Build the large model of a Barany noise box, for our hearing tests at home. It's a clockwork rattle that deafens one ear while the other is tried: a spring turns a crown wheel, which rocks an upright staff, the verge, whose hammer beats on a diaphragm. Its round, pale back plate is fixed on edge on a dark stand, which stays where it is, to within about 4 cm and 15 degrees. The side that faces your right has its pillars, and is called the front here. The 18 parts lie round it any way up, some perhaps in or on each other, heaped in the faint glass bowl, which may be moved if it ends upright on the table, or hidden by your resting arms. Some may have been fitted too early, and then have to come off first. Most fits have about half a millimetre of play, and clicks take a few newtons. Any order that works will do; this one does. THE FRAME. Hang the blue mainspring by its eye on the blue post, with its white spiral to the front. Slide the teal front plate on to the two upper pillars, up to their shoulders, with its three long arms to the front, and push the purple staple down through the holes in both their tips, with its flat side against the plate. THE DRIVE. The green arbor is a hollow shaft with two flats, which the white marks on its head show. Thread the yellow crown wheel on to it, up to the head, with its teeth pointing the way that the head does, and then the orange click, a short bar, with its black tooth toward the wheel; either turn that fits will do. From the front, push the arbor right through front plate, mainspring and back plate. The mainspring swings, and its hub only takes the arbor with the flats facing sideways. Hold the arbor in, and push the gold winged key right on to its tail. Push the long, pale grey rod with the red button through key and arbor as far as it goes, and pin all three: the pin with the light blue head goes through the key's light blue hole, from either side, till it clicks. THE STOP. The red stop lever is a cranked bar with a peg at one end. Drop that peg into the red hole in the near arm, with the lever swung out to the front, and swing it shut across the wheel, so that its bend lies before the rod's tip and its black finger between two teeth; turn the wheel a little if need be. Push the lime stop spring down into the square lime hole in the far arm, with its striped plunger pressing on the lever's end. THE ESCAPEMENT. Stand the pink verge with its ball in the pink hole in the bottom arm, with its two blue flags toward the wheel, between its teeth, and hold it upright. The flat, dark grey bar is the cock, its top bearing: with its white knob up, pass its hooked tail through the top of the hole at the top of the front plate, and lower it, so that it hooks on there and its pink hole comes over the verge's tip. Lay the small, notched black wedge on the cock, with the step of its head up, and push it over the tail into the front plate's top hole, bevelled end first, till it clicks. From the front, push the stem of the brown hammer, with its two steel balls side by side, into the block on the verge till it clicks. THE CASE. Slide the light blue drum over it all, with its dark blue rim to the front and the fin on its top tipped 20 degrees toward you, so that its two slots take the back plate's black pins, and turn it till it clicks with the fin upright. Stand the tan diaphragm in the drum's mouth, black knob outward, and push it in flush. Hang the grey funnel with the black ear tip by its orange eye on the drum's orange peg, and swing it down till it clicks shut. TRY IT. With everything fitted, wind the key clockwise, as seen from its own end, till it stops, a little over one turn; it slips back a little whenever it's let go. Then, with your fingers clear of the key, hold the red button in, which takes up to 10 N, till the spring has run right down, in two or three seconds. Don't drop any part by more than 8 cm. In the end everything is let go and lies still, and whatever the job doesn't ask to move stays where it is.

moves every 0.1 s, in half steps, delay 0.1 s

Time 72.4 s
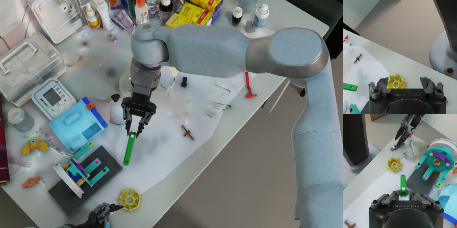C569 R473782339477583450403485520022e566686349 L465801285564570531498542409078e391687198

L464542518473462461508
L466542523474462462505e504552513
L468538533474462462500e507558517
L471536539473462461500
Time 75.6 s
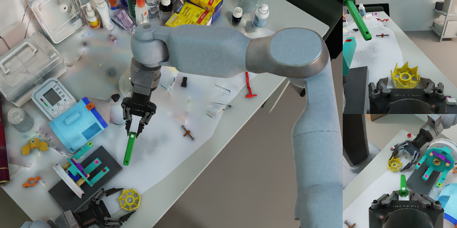C569 R473782339477583450403485520022e566686349 L469819301576547544550501413062e397711212

L504498500500500500460
L504498500500502500460
L503498499500500500460
hold
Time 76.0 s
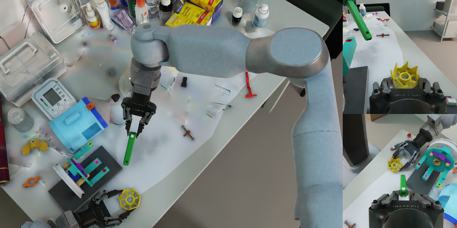C569 R473782339477583450403485520022e566686349 L469819301576547544550501413062e397711212

hold
hold
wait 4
L500494500
L500486500
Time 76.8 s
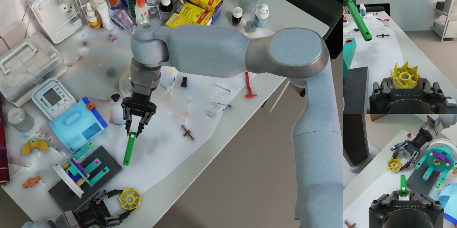C569 R473782339477583450403485520022e566686349 L469818301576548545550501414062e396710211

L502472501
L502462501
L513434488508500511490
L523412476514498521490
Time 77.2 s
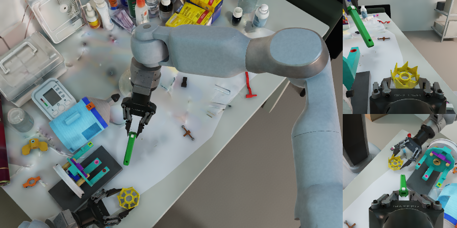C569 R473782339477583450403485520022e568685349 L468813301574549546551503414062e395706208

R523502476503520513490e582486497 L536390482522496531490
R547504452506538528490e666490483 L542384492529498540490e494454411
R573506436507542530490 L531386523534498544490e499472441
R561502428506540532490 L517398549534496544490
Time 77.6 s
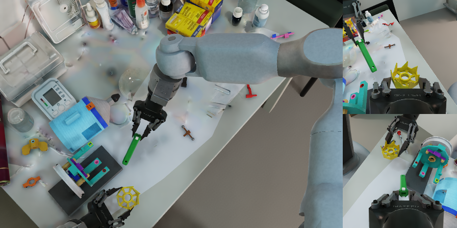C569 R478783336457581460412471538022e586685346 L469794300556559557550531419062e392695194

R551502439506540532490 L502414575533496546490
R550506447504542531490 L494434587531496545490
R541504458504542531490 L486452598529496544490
R537506467504542531490 L479468604527496543490
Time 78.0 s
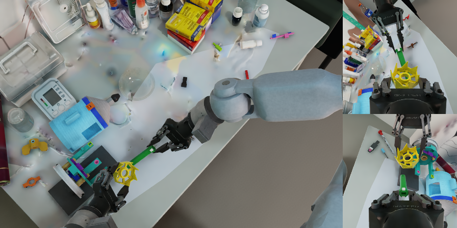C569 R487783328426566487442447561022e617689333 L467778318530559575534567434062e392694202

R528506481506542532490 L474484608529494544490e515534593
R524510488505544530490 L469496610529492544490e523542595
R516512499505544530490 L474518604526492545490
R511514505504542531490e488546505 L472526607529492549490
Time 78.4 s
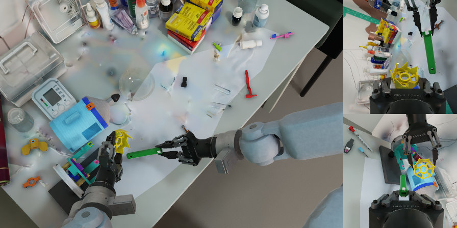C569 R491783330413546519480432570022e625694326 L461776341508547588511587452062e400695226

R503516517505542530490e469564518 L480548588528492550490
R496514529507542530490 L471552588533492562490e691432750
R484512539507542530490 L490538551524496546490e655474667
R478516547507542530490 L520508517512500524490e596492585
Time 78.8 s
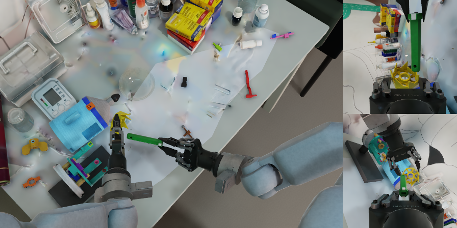C569 R490784337416524549519428567021e618706329 L461785353492533594488593467062e418686260

R480510526504524518490 L515496501504500506490
R490510502500506504490 L508500497
hold
hold
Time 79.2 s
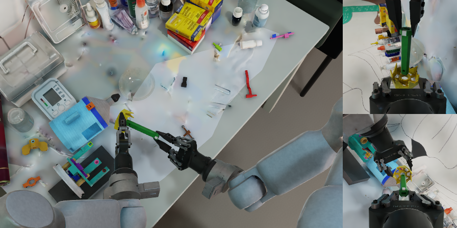C569 R488786340420516558531429563021e611715332 L463785353491531595485594468062e427686267

hold
L506502501503500499490
L512502499506502496490
L513506497
L505502498
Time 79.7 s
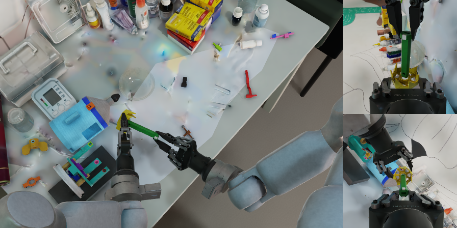C569 R487786340420516558531429563021e611715332 L465785353493529596486595471062e427687267

L504500500
L505500498
L509502496
L512502495
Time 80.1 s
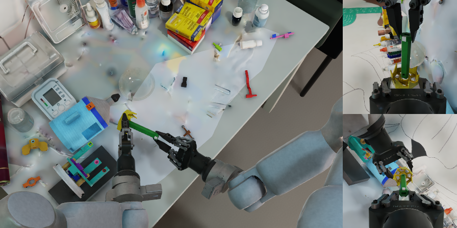C569 R487786340420516558531429563021e611715332 L465785353492528596486595471062e427688267

L511502497
L505502498
L504502500
L503502499
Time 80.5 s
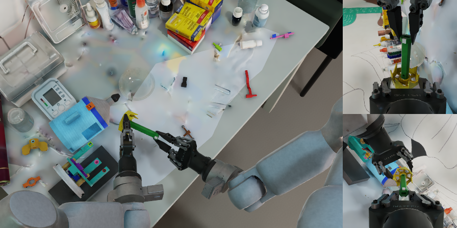C569 R488786340420516558531429563022e611715332 L466785352492528596486595471062e429688268

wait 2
L514502494
L526502489
L534502486
L534500486
L532500485497504496490
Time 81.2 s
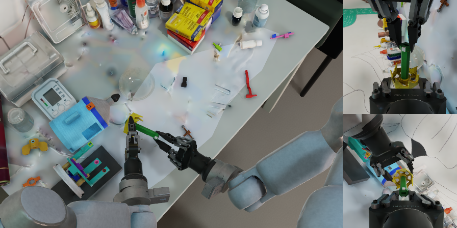C569 R488786341420516558531429563022e611715332 L471785350493528596487595471062e432688270

L519500489
L509500496
hold
hold
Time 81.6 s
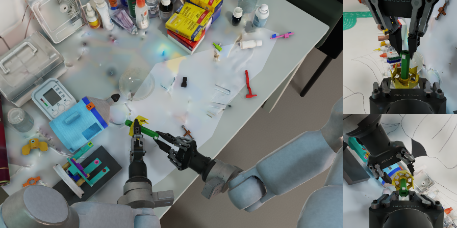C569 R488786340420516558531429563022e610715332 L474785349494529595487595470062e433688271

hold
R491500504
R479500510
R470498514
R470498514
R473498513
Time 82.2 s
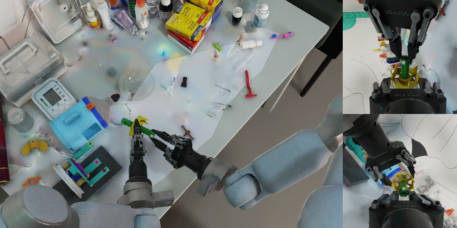C569 R483786342420516558531429563022e608717333 L474785349494530595487595470062e433688271

R477498511
R479498510
R487498507
R488498505
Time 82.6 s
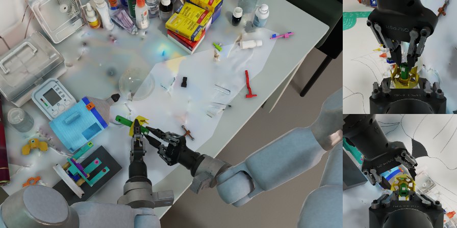C569 R480786344420516558531429563022e606718334 L474785349494530595487595470062e433688271

R486500506
R483500507
R485498508
R491498504
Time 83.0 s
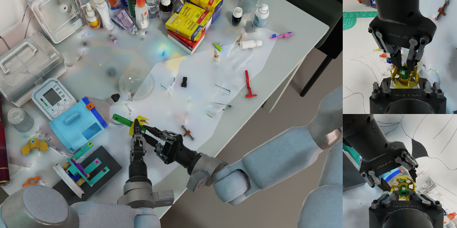C569 R478786345420516558531429563022e604718334 L474785349494530595487595470062e433688271

R495498502
hold
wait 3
L500500500500500500515
L500500500500500500515
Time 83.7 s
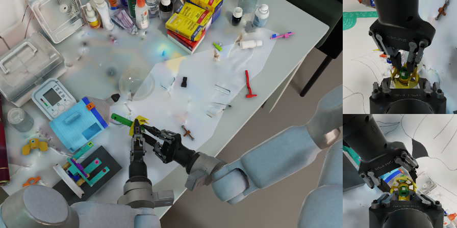C569 R477786345420516558531429563022e604718334 L474785349494530595487595470063e433688271

L500500500500500500514
R504504502 L497500501500500500505
R504504502
R502504501
